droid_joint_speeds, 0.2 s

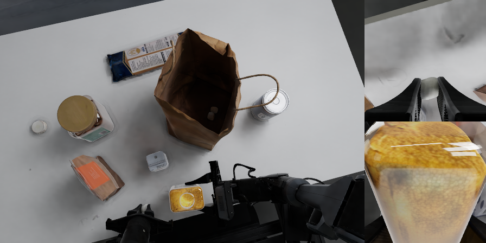R joints 63 105 -10 -36 -65 0, 119 -1 86, 12 91 -39, 99 -14 0, 53. L joints -78 71 -23 28 37 99, 109 135 52, 33 -13 -94, 27 96 -3, 16. Camera 204 15 791, 16 -6 -99, -25 -97 2

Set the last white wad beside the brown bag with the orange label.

[-0.06, -0.01, -0.01, -0.07, 0.02, 0.05, 0.60, -0.05, 0.09, 0.04, 0.18, -0.16, 0.01, 1.00]
